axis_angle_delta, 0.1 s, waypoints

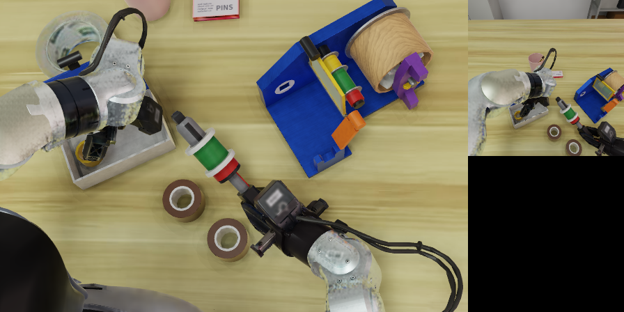R 202 -98 57, 55 68 -48, -75 66 6, 20. L 284 119 60, -18 44 -88, 98 8 -16, 55. Camera 1 -204 877, 30 15 -94, 6 -99 -14

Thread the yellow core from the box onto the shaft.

right position: 0.0 0.0 0.0; rotation: -0.74 0.54 -0.39 0.5; gripper: 0.0
left position: -0.3 0.6 -1.3; rotation: 0.33 -0.67 0.66 0.1; gripper: 5.1
